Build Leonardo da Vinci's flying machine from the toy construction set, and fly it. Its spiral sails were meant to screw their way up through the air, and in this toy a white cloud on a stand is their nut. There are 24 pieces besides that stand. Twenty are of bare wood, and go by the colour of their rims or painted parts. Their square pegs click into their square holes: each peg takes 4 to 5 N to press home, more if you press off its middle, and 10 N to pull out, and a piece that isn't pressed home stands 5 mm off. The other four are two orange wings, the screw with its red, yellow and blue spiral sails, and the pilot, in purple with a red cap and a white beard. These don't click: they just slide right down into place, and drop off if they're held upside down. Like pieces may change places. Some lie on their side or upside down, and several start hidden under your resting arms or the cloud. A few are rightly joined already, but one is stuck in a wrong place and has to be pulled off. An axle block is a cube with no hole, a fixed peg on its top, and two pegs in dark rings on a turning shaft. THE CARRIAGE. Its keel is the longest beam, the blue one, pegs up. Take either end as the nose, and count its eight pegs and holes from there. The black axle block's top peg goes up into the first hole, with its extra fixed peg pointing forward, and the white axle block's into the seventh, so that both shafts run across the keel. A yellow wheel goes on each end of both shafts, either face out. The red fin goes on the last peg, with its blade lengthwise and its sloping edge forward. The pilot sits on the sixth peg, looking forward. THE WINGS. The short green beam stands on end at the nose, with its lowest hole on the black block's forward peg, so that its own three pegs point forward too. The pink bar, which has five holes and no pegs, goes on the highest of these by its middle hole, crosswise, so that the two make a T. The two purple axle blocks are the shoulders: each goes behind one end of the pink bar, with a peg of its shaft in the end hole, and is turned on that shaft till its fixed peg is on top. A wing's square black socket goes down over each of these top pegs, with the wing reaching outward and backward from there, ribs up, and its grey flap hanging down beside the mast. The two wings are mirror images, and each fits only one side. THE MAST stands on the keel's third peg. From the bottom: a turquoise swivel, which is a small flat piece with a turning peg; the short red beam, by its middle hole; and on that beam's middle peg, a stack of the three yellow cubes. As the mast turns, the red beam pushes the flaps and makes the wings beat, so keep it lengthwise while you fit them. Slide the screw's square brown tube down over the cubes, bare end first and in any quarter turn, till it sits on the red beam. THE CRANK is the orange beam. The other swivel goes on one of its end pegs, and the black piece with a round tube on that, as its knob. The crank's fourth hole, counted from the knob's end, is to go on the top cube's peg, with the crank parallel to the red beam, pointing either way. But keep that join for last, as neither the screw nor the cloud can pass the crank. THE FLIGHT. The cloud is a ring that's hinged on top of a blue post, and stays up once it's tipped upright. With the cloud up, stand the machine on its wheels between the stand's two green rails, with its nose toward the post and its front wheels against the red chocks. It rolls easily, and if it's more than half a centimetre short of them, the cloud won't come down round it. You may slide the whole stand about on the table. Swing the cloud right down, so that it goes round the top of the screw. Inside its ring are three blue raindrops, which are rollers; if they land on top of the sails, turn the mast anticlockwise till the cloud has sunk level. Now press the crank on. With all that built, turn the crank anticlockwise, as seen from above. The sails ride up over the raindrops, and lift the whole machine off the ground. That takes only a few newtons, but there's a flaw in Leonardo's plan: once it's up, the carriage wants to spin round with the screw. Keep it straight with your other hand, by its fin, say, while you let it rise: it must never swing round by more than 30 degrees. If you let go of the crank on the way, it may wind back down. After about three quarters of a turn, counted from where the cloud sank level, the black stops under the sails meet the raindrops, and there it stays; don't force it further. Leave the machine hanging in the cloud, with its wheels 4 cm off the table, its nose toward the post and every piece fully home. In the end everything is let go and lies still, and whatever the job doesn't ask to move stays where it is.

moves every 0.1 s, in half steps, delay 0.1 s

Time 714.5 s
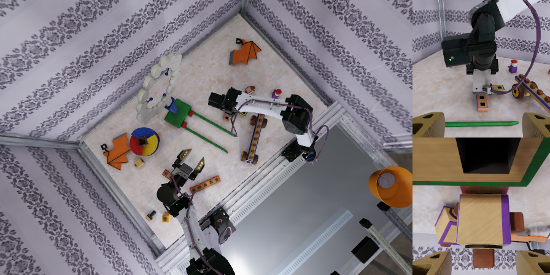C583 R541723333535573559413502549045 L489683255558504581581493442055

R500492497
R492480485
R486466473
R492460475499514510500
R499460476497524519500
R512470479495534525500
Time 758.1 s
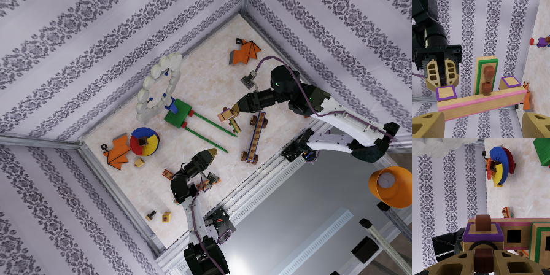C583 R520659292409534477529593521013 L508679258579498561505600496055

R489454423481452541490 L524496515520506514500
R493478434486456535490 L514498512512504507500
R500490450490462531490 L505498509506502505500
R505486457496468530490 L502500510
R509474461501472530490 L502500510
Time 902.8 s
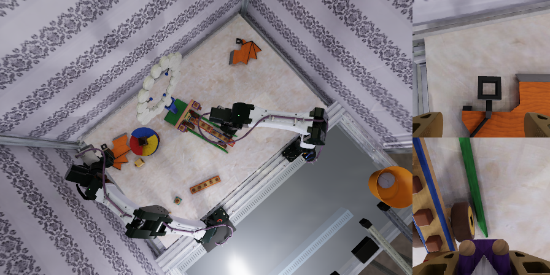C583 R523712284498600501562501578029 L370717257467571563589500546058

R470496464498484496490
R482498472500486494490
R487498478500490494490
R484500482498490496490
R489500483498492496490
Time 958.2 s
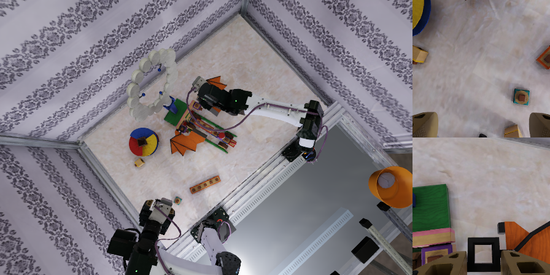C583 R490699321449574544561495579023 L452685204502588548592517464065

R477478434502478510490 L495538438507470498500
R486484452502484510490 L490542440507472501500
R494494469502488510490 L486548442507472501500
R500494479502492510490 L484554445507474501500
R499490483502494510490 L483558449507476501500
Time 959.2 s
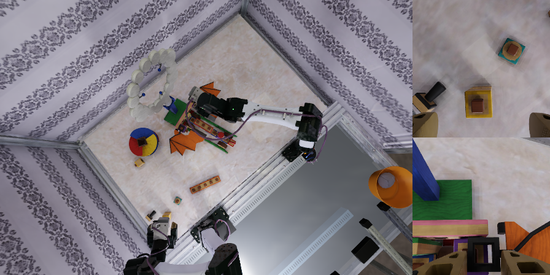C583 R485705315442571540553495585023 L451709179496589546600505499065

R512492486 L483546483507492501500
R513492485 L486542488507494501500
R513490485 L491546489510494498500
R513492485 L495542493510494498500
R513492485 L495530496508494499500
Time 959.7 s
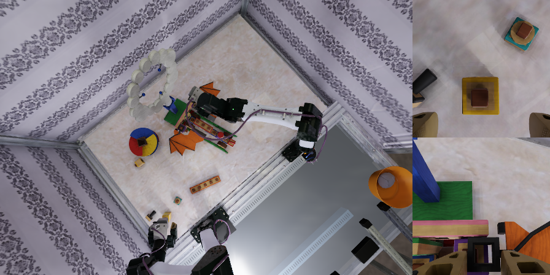C583 R485705315441570540553495585023 L449719175497588547600502502065

R513492485 L496524499508496499500
R513492485 L497522500508496499500
R513492485 L500522500510494498500
R514492486 L502522501508494496500
R510492488 L502522504508494496500
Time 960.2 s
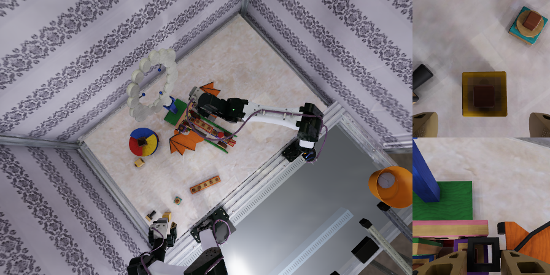C583 R486705315441570541553495585023 L448723174498588547600500503065

R506492490 L502522504508494496500
R503492490 L503516505510494498500
R503492490 L503510505510494498500
R503492490 L503506505510496498500
R503490490 L506504505510496498500
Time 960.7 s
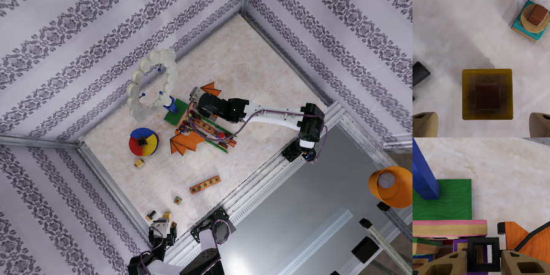C583 R486705314441570541553495585023 L448725174499588547600499503065

R503490490 L506504505510494498500
R504492493 L503502505508494499500
R502492494 L503502505508494499500
R501492496 L503502505508494499500
R501492496 L505502507508494499500
R501492496 L505502507508494499500
R501490496 L505500507508494499500
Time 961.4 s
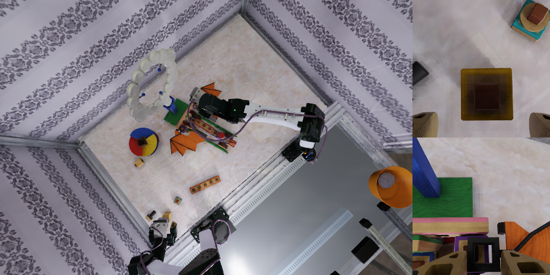C583 R487705314442571540552495585023 L448726174500588547600499502065

R501492496 L503500505508494499500
R501492496 L503498505508494499500
R501492496 L502498507508494499500
R501492496 L502500507508496499500
R500492497 L502498507508496499500
R500492497 L502498507508496499500
R500492497 L502498507508496499500
R500490497 L502498507508496499500
R500492497 L502498507508496499500
R500492497 L504498508508496499500
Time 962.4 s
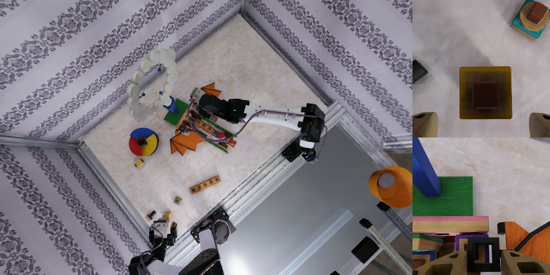C583 R487705314442571540552495585023 L448726174499588547600499503065

R500492497 L504500508508496499500
R500490497 L504500508507498498500
R500492497 L502498507
R500492497 L500498506
R498492499 L500498506
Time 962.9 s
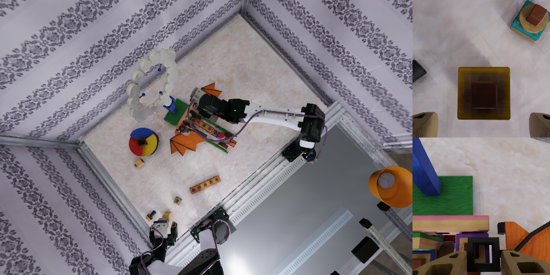C583 R487705313442571540552495585023 L449726174499587549600498504065

R498492499 L500498506
R498492499 L499498507
R498492499 L500498506
R498492499 L500498506
R498492499 L499496507
R498492499 L499498507
R497492500 L500498506
R499496502 L500498506
L500498506
L499496507
R494498498 L500498506
R491498492 L500498506
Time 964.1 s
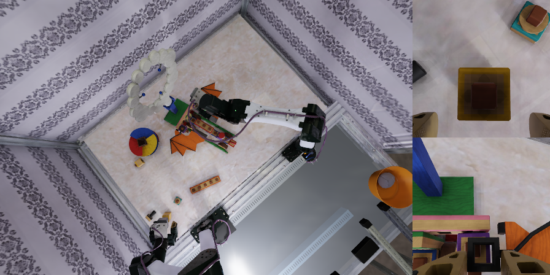C583 R487704313442571540552495585023 L449726174499587549600498504065

R489498488 L500498506
R486498488 L500498506
R485496493 L502498504
R487496500 L502498504
R487496503 L502498504
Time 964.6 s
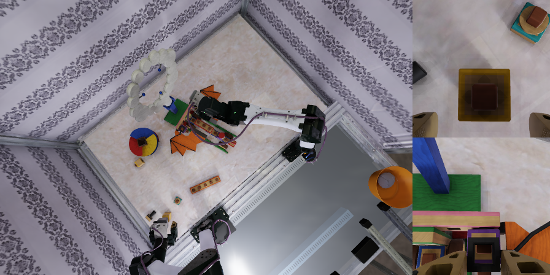C583 R487704310441571539550495586023 L449726174499587550600498504065

R487496503 L502498504
R487496503 L502498504
R487494503
R487498503
R487500503
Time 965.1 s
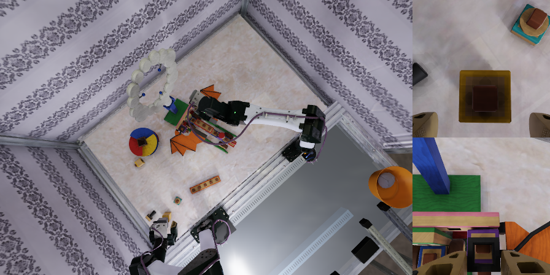C583 R487703310441571539551495586023 L449726174499586550600499505065

R487500503
R487500503
R487500503
R487502503
R487504503
R490510502
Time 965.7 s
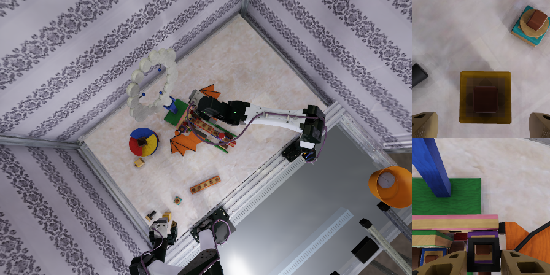C583 R486702310441570539551496586023 L448726175499586551600499505065

R493512502
R493514502
R493514502
R493514502
R493514502
R493514502
R493514502
R493512502
R494508500
R496506499
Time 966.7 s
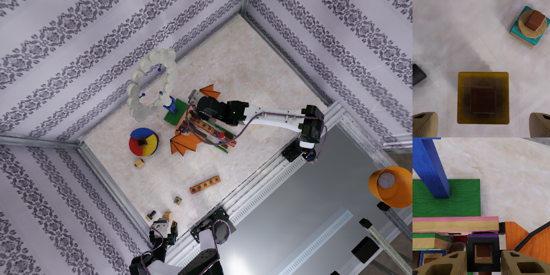C583 R485703311441571540552495585023 L449726175499586551600498505065

R497504500
R497504500
R497504500
R497504500
R497504500
R497504500
R497504500
R497504500
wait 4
R499504504
R502506510
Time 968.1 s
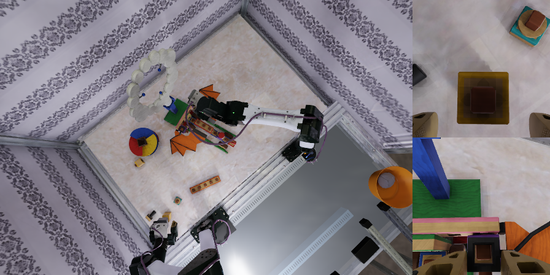C583 R485703311441570540552495585023 L449726175499586551600498505065

R502508510
R504510511
R507514511
R507516511
R509518511
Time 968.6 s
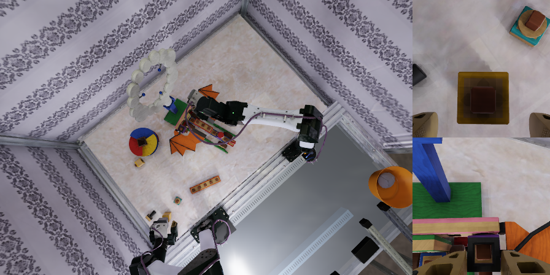C583 R484703311440569540552496585023 L449726175499586551600498505065

R511520509
R512522510
R512524510
R512526510
R514528509
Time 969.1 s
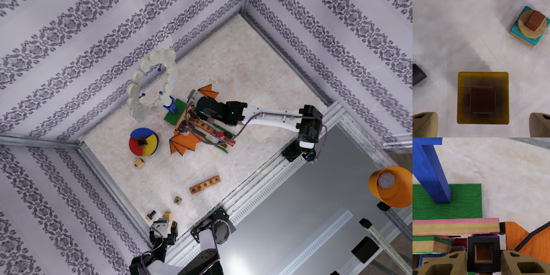C583 R484703311439569540552496585023 L449726175499586551600498505065

R514526509500500494490
R514526509498500493490
R514524509498500493490
R515524510498500493490
R515522507498500493490
R515522507498500493490
R516522509498500493490
R516522509498500493490
R516522509498500493490
R516522509498500493490
R516522509498500493490
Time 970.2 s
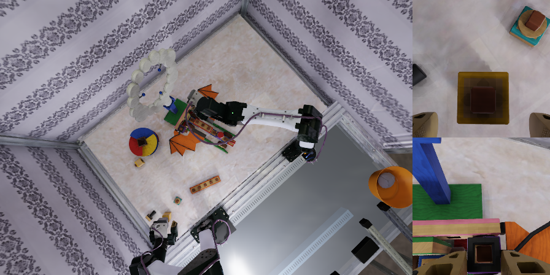C583 R483704311439568540552496585023 L449726175499586551600498505065

R513518506498498493490
R510514503
R512512502500498494490
R512512502500500494490
R512512502500500494490
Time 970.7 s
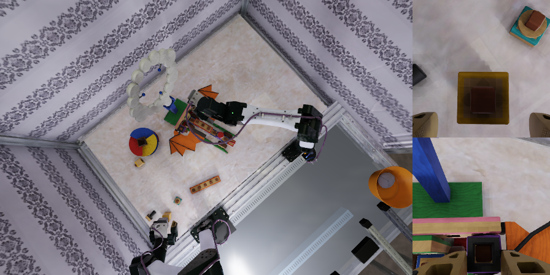C583 R484705312439568540552497585023 L449726175499586551600498505065

R512512502501500493490
R512512502501500493490
R512512502501500493490
R512512502501500493490
R512512502501500493490
R512512502501500493490
R512512502501500493490
R510510501500500494490
R510510501500500494490
R508508499
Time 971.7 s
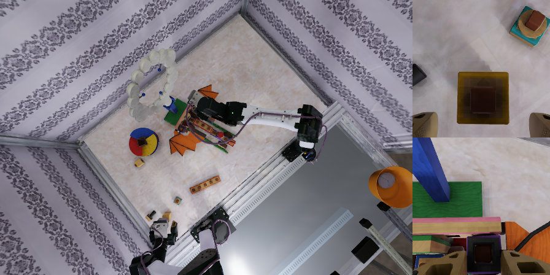C583 R484706312439568540552496586023 L449726175499586551600498505065

R508502496
R506494492
R506490492
R506484492
R501486496506494490490
R495486496514490486490
R494490500515492489490
R492488504512496495490
R492480504510498501490
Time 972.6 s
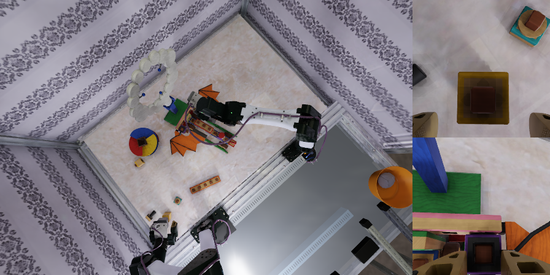C583 R485707311442571539548491587023 L449726175499586551600498505065

R492480504508500499490
R492480504507502501490
R492480504507502501490
R492478504507502501490
R492480504507502501490
R492480504507502501490
R492480504507502501490
R492480504507502501490
R492480504507502501490
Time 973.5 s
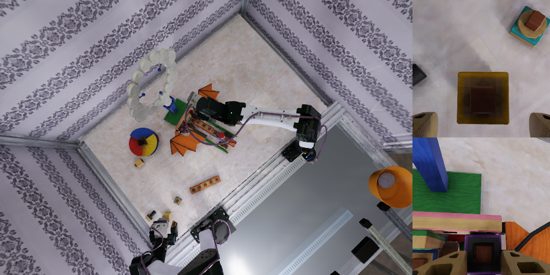C583 R485707311442572539547490588023 L449726175499586551600498505065

R492480504506502502490
R493480505505502504490
R493482505503502505490
R493482505503502505490
R493482505503502505490
R493482505503502505490
R493482505503502505490
R493482505503502505490
R493482505503502505490
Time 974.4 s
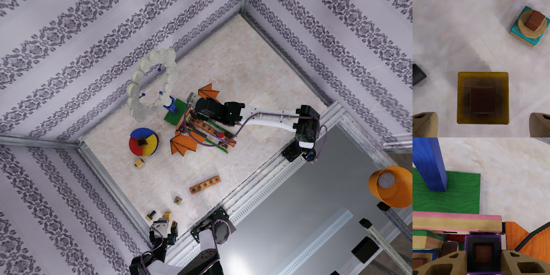C583 R485707311443572541547487587023 L449726175499586551600498505065

R493482505503502505490
R493484505503502505490
R493484505502500507490
R493484505502500507490
R493484505502500507490
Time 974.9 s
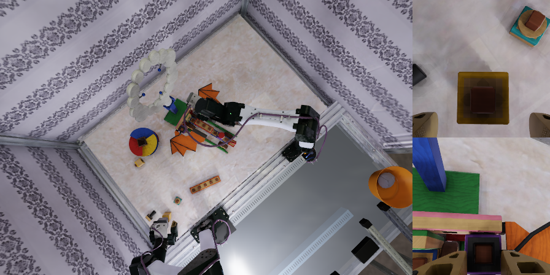C583 R485707311444572541547487587023 L449726175499586551600498505065

R493484505502500507490
R493484505502500507490
R493484505502500507490
R493484505502500507490
R493484505500500506490
R493484505500500506490
R492484504500500506490
R493484502500500506490
R493484502500500506490
R493484502500500506490
R493484502500500506490
R493484502500500506490
R493486502500500506490
R493486502500500506490
R492486501500500506490
R493486499
R493488499
R494490500
R495490503
R495490503
R494490500
R494484498
R494478498
R494480500
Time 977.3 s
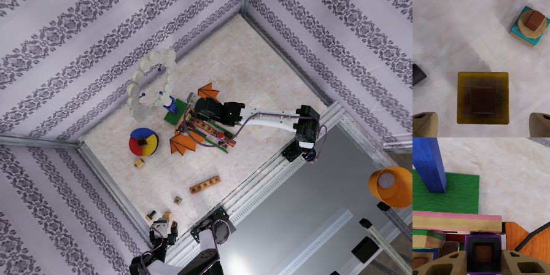C583 R484706311443571541547486587023 L449726175499586551600498505065

R496482502
R499490502
R500496500
R500496500
R500500500
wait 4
R500500500502502504490
R501500498503504505490
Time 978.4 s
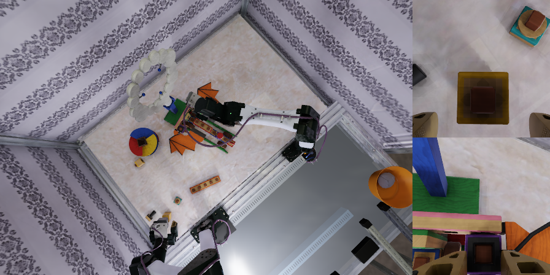C583 R484705312443571542547487587023 L449726175499586551600498505065

R501502498503504505490
R504504495
R504504495
R503504497
R506504500
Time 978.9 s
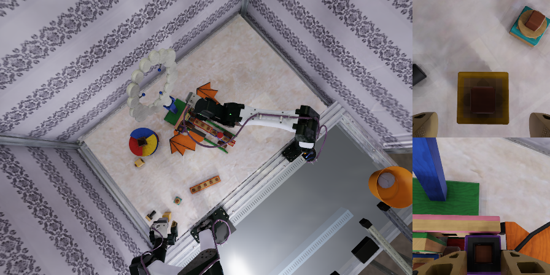C583 R483705312441568543548486587023 L449726175499586551600498505065

R507506504
R512508502
R513508500
R512510495
R512508492
R511506491
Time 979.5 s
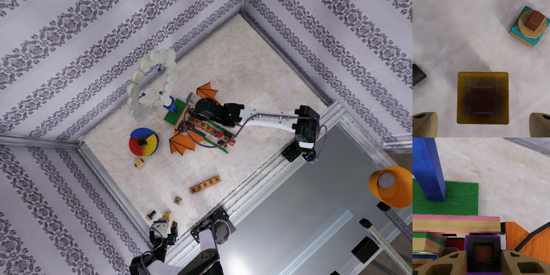C583 R483706312441568544548486586023 L449726175499586551600498505065

R508504491
R505504494
R504506495
R504508498
R507508501
R508506499
R508506496
R506504492
R506502492
R506502492
R507502495
R507502495
R507502495
R507502495
R507502495
R507502495
R507502495
R507502495
R507502495
R504498495
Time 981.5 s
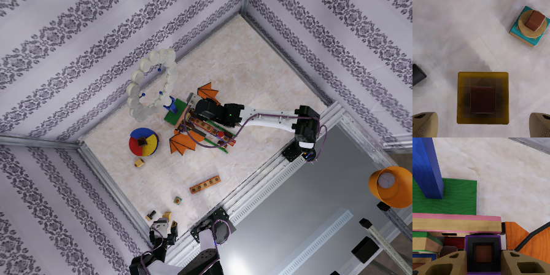C583 R484707312442568544549485586023 L449726175499586551600498505065

R501498496
R501498496
R501498496
R501498496
R501498496
R501498496
R501498496
R501498496
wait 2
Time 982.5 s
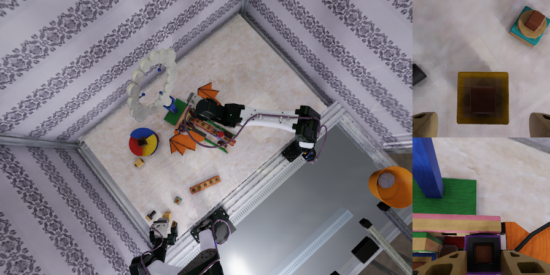C583 R484707312442568545549486586023 L449726175499586551600498505065

hold
R500504497
R500504497
R500504497
R500500497498498496490
R500498497498496496490
R500500494498496496490
R500502494
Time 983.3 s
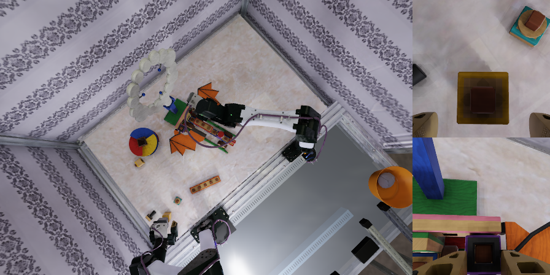C583 R484706312441568544549487586023 L449726175499586551600498505065

R497502497
R496504499
R497506503
R499506507
R503508505
R506510505
R509512502
R508512499
R504512498
R497512497
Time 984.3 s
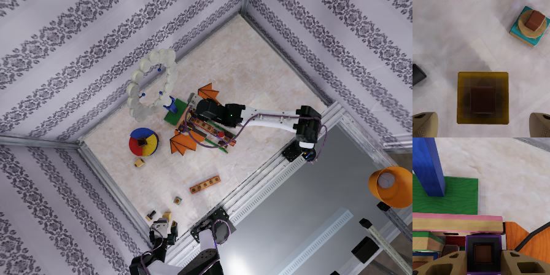C583 R484707312441568543549487586023 L449726175499586551600498505065

R494514500
R492514504
R494516508
R497518510
R498516509
R499514507
R497512503
R497510503
R499510504
R499510504
R497510503
R497510503
R497510503
R497510503
R497510503
R497510503
R499510504
R499510504
R499510504
R497508503
R497510503
R497510503
R499510504
R499508504
R499510504
R497508503
R497510503
R497508503
R497508503
R497510503
R499508504
R499508504
R497510503
R500504503
R502498501500498497490
R501500498
R501500496
R498502499
R495504503
R498504506
R501506511
R505508509
R507510504
R508512499
R508514494
R504516493
R501516493
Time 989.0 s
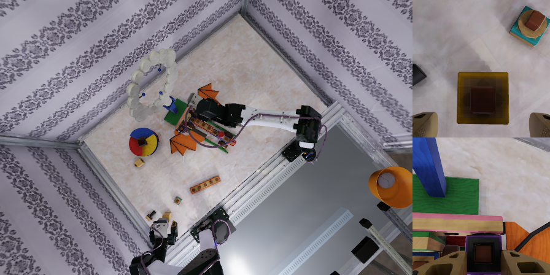C583 R484707312441568543548487587023 L449726175499586551600498505065

R500516500
R496518505
R501518508
R503520513
R504516508
R504514501
R504512498
R503510497
R503510497
R503510500
R504510501
R504510501
R504512501
R504510501
R504512501
R504510501
R504510501
R504512501
R504510501
R504512501
R504510501
R504510501
R503512503
R503510503
R504510501
R504510501
R504510501
R504510501
R504510501
R504510501
R504510501
R503510500
R503510500
R503504500
R503498500
R501500496
R500500494
R497502497
R495504503
R498504509
R500506513
R504508508
R509510505
R508512499
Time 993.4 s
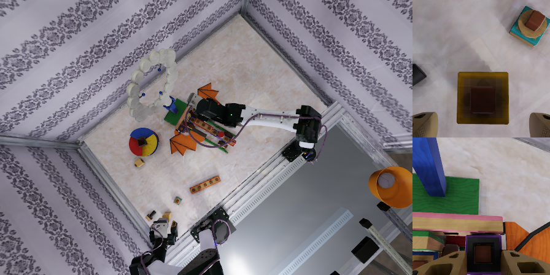C583 R484707312441568543547487587023 L449726175499586551600498505065

R509512495
R505514491
R501514490
R498516499
R496516505
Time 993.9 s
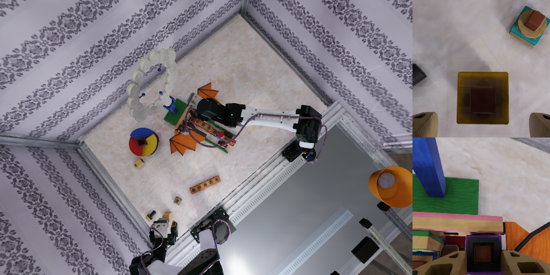C583 R484707312440568543547487587023 L449726175499586551600498505065

R498518509
R503520513
R503516505
R504512501
R504510498
R503510497
R503510497
R504510498
R504510498
R504510498
R504510498
R503510500
R504510501
R503510500
R504508498
R504510498
R504510498
R503510500
R504510498
R503510500
R503510500
R504510501
R504510498
R504508498
R504510498
R504510501
R503510500
R504510498
R504510498
R506510500
R504510501
R503504500
R503498497
R501500496
R500500494
R496502499
R492504504
R495506509
R498508514
R504510511
R509512505
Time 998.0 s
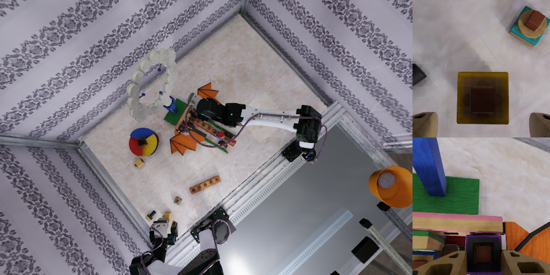C583 R484707312441568542547487587023 L449726175499586551600498505065

R510514501
R511516493
R503514490
R499516489
R496518499
